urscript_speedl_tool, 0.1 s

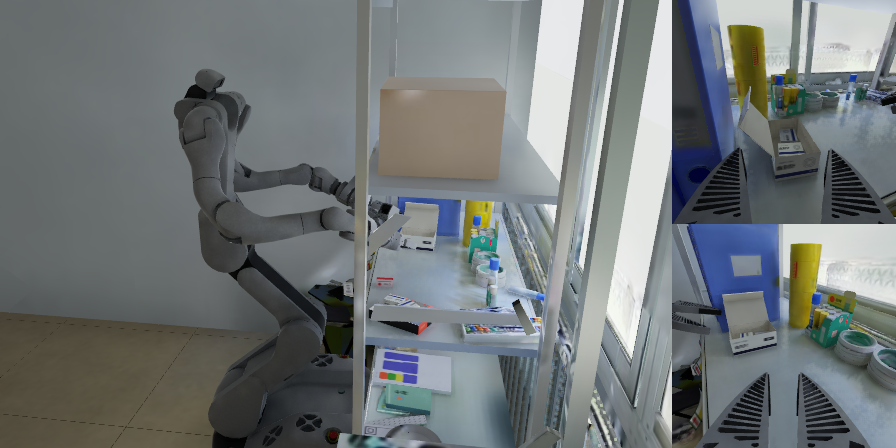R 235 724 1790, 55 46 70, 79 0 -62, 37. L 213 740 2089, 83 34 -44, -47 -1 -88, 108. Base. Camera 828, 0 34 94, 100 0 0

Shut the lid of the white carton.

speedl(in_tool([-0.008, 0.009, -0.027, -0.03, 0.02, 0.01]), a=5) # right
rq_move(177) # right
speedl(in_tool([0.000, 0.000, 0.000, 0.00, 0.00, 0.00]), a=5) # left
rq_move(22) # left
set_base([0.000, 0.000, 0.00])
